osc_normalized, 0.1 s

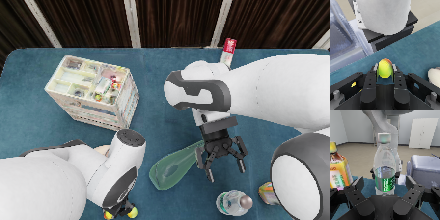R 267 -175 149, -92 -30 -26, -32 95 1, 85. L 159 168 37, -51 26 -82, 47 88 -1, 25. Camera 176 -3 860, 37 2 -93, 4 -100 0

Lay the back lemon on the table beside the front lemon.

[0.000, 0.000, 0.000, 0.000, 0.000, 0.000, -1.00, 0.004, 0.000, -0.001, 0.001, -0.004, 0.005, -0.04]
